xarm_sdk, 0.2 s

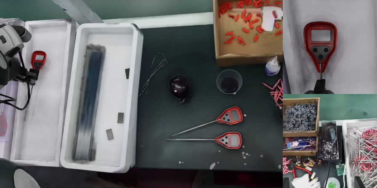R 353 -369 404, 49 0 -87, -3 -100 -2, 89. L 486 597 120, -3 1 -100, -12 -99 0, 2. Camera 261 51 985, 20 25 -95, 4 -97 -25
right.set_servo_cartesian([353.1, -368.9, 403.7, -178.9, -29.5, -2.0])
right.set_gripper_position(850)
left.set_servo_cartesian([485.9, 596.8, 119.7, -179.9, 1.9, -7.2])
left.set_gripper_position(23)

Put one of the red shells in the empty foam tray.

left.set_servo_cartesian([491.9, 596.5, 106.6, -180.3, 0.1, -6.5])
left.set_gripper_position(0)
